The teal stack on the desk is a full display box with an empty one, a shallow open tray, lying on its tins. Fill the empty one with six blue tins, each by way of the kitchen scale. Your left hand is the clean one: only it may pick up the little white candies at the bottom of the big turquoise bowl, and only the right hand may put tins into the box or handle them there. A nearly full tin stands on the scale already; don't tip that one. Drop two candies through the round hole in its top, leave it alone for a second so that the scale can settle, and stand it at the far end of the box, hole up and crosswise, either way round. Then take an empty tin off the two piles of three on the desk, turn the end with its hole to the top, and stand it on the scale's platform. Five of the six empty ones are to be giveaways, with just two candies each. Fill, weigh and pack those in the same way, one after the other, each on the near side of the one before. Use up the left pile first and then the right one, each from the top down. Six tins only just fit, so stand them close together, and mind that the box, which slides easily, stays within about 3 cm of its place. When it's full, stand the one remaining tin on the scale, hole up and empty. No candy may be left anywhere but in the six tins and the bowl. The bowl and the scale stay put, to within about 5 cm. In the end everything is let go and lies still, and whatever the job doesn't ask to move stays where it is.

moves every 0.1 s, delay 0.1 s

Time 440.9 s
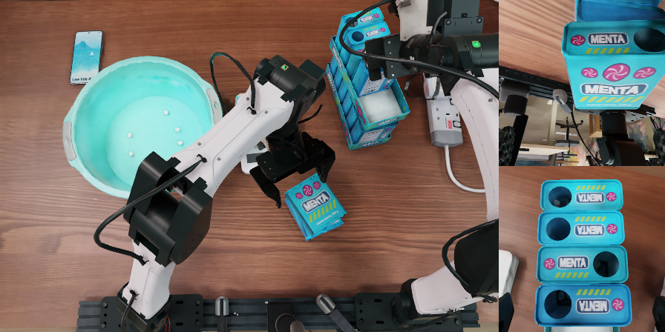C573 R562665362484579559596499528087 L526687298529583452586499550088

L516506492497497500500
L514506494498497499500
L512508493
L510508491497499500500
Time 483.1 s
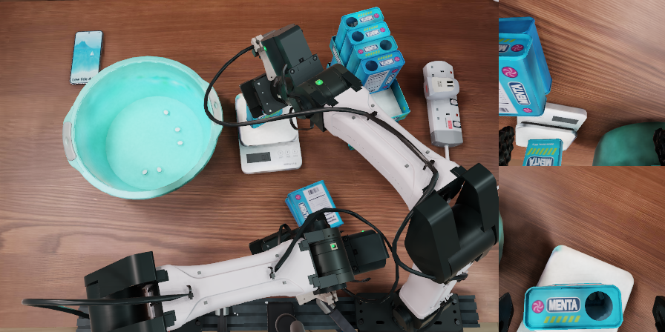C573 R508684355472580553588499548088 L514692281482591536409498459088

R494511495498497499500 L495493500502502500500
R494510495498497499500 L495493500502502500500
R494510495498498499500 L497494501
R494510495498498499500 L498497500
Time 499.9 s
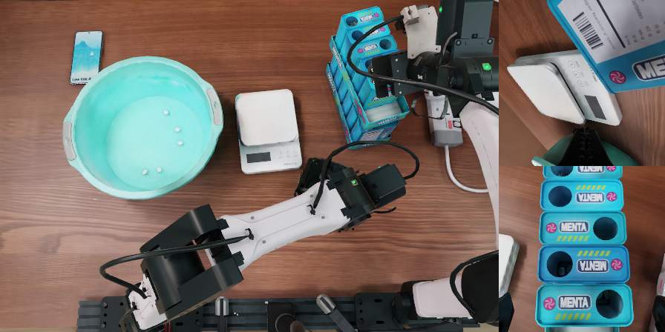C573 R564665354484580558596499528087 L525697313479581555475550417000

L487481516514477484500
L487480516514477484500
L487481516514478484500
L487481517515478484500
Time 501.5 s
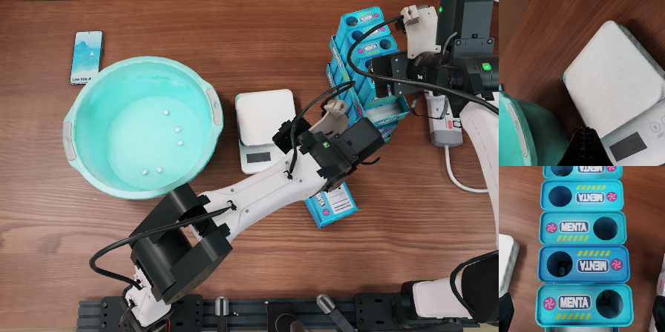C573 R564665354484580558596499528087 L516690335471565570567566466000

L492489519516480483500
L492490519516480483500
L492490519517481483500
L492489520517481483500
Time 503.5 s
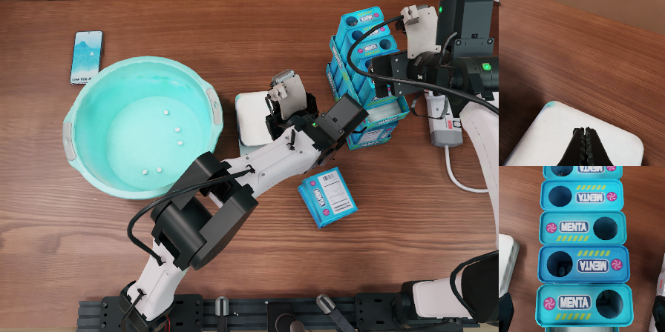C573 R564665354484580558596499528087 L511695354457545578587497550000

L494509496501498502500
L493510496501498503500
L493510495500498503500
L493510495500498503500
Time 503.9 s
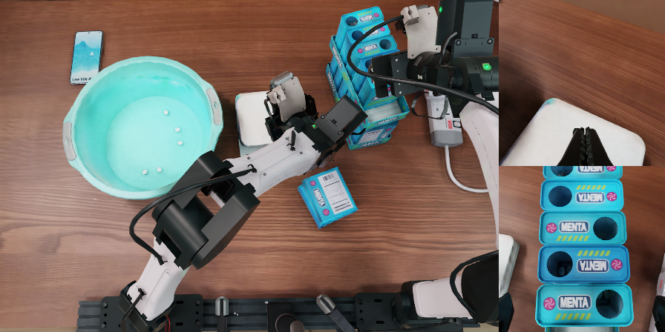C573 R564665354484580558596499528087 L510698354456545578586497550000

L493507496500498503500
L494505496501499503500
L495503497
L494503496501499503500
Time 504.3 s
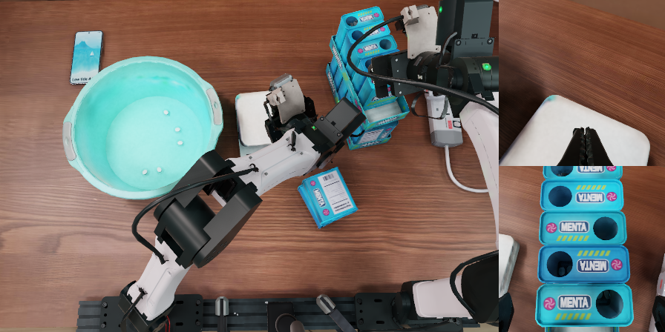C573 R564665354484580558596499528087 L510699353456545578586497550000

L494501497500499503500
L495501497500499503500
L496500498
L496500498
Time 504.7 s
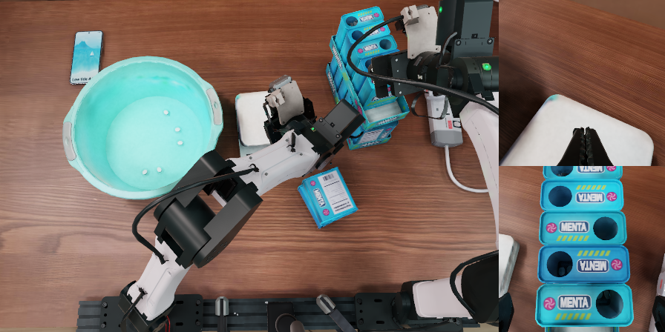C573 R564665354484580558596499528087 L509699353455544578586498551000

L497500498
hold
hold
hold
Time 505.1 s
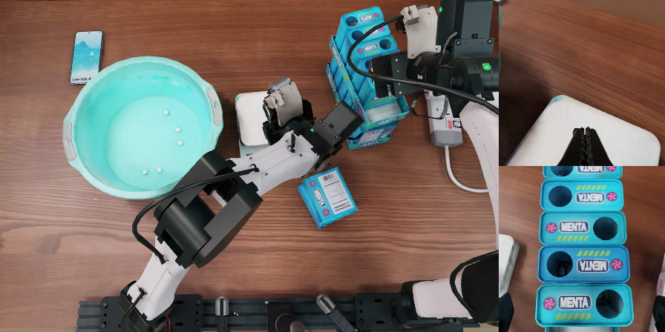C573 R564665354484580558596499528087 L509700353454543578586500551000

hold
L513487499499505499500
L525476498497510499500
L523473497493514504500
L522469497490516506500
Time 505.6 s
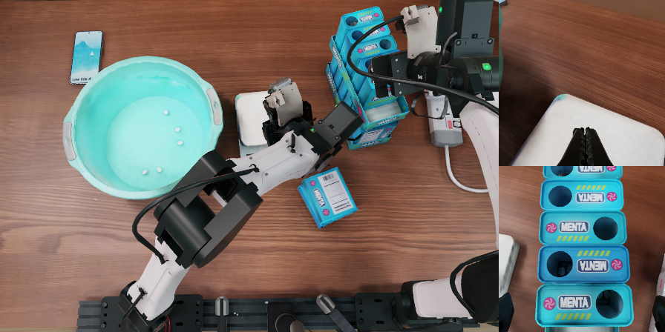C573 R564665354484580558596499528087 L509700352455545577588507547000

L520466496489517508500
L520468496489518509500
L522470494489519509500
L523472493488520510500
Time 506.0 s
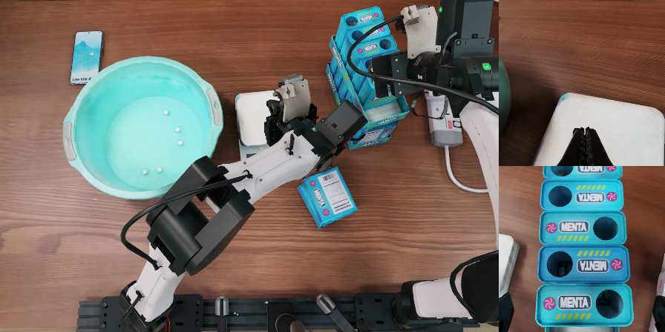C573 R564665354484580558596499528087 L511696349459550576591525532000

L523472491488520510500
L524472491489520510500
L524473490490520509540
L524474490490520509540
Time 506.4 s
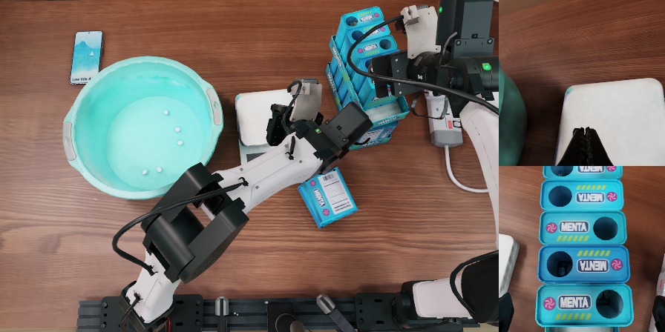C573 R564665354484580558596499528087 L513694345463555575589544511017

L524475489490520509540
L524475488490520509540
L524475487490521509540
L525475487490521508520
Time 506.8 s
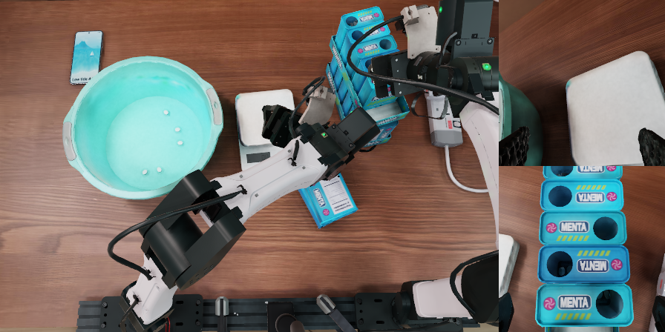C573 R564665354484580558596499528087 L515692340466560572580558489084

L525475487490521508505
L525476487490521508500
L525477486490521507500
L525477485491521507500
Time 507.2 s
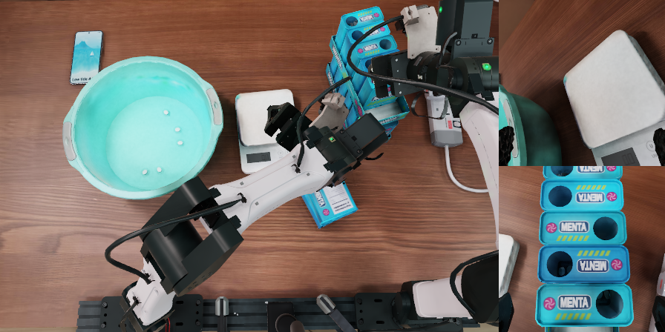C573 R564665354484580558596499528087 L518691335469565569566567467088

L525477485491521507500
L525478484491522507500
L525480485490522507500
L524483484490522507500
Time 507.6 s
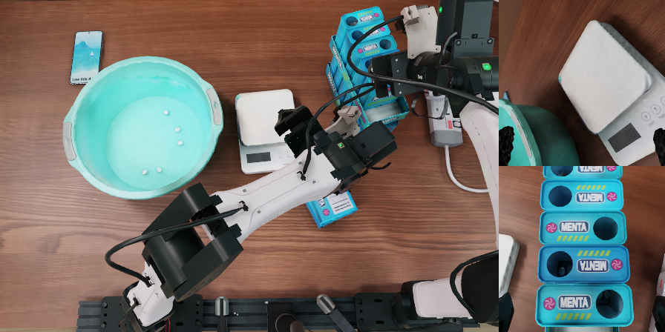C573 R564665354484580558596499528087 L521690330472569566548570447088

L525485484490522507500
L525488483489522508500
L525489483489523508500
L526491483489523508500
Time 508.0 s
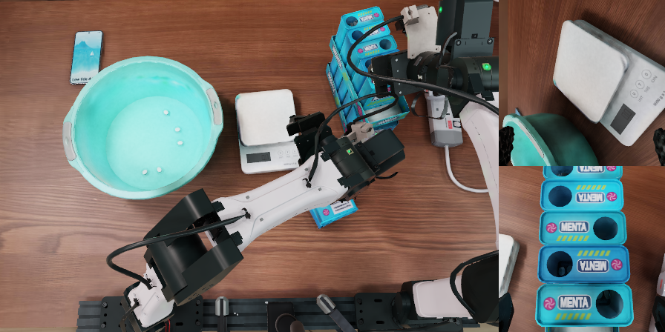C573 R564665354484580558596499528087 L524689326474573563526568432088

L524493482489523509500
L525493483489523508500
L525495483489523508500
L525497482489524509500
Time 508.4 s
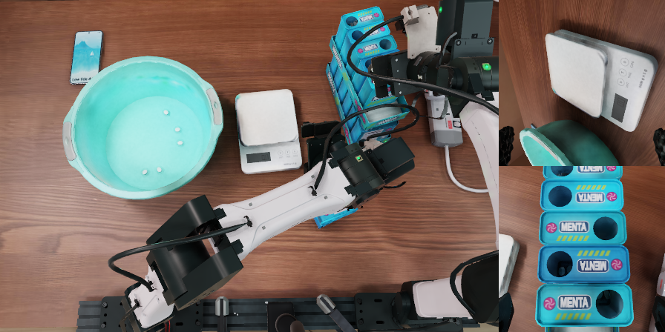C573 R564665354484580558596499528087 L527688321477577560502562422088

L525498481489524509500
L524500481488524509500
L524501481488524509500
L524501481488524509500
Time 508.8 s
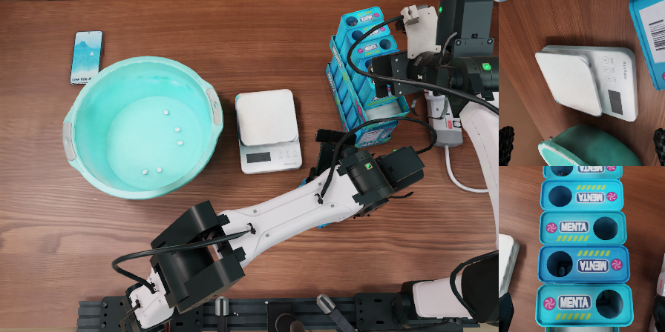C573 R564665354484580558596499528087 L530688316479580556477552418088

L524502481488525508500
L524502481488525508500
L523502481488525508500
L524503481488525508500
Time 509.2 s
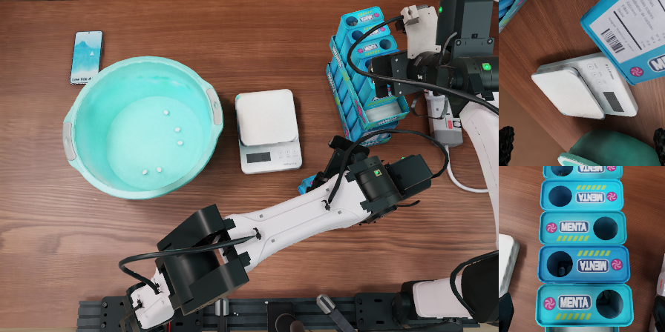C573 R564665354484580558596499528087 L533689312480583552454539421088

L523504481488525508500
L523505480488525508500
L522505481488525507500
L522506481488526507500
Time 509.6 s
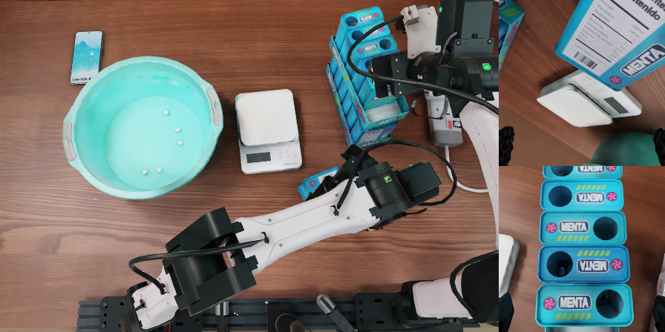C573 R564665354484580558596499528087 L536691308481586548433525430088

L520506483488526507500
L520507483488526507500
L515511491489523507500
L511513496491520506500
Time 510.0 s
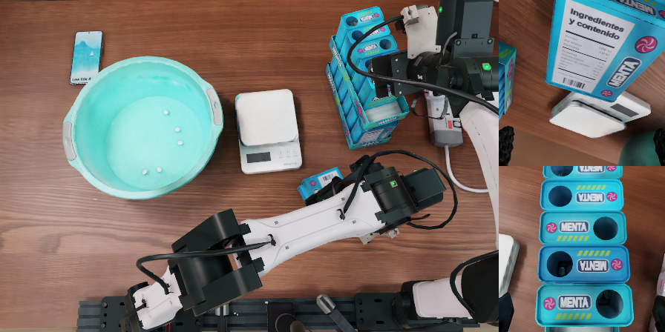C573 R564665354484580558596499528087 L538693305482588544417511445088

L507514500492517505500
L507511499493512502500
L505512498493511503500
L504513498493511503500
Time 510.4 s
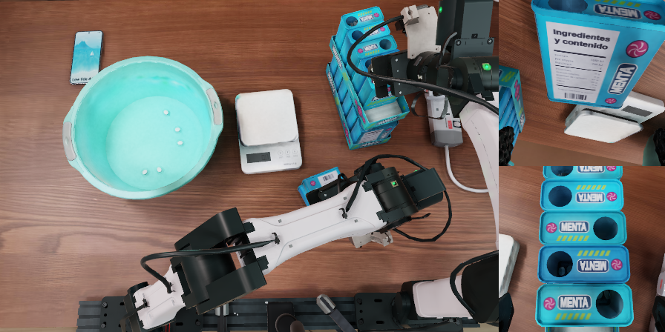C573 R564665354484580558596499528087 L539695306483589543410504456088

L504515496494508503500
L503517495494506502500
L503517495495503501500
L502517495495502500500
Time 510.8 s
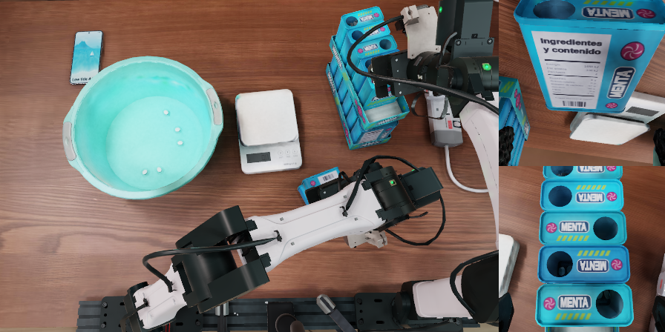C573 R564665354484580558596499528087 L539697306482589543408500462088

L502516495495501500500
L503513495495501499500
L504510496495501499500
L505508496496501499500
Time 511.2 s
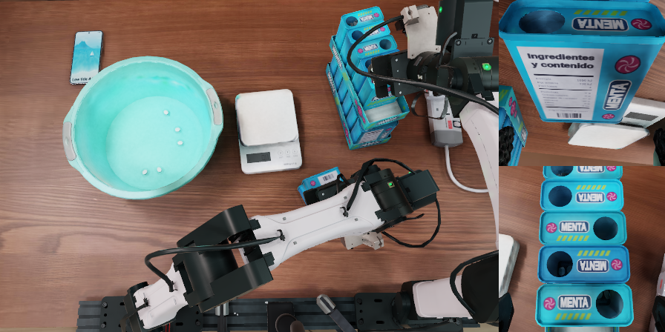C573 R564665354484580558596499528087 L538700306482589542407499462088

L505508496496501499500
L505507496496501498500
L505506496496501498500
L504505497496501498500
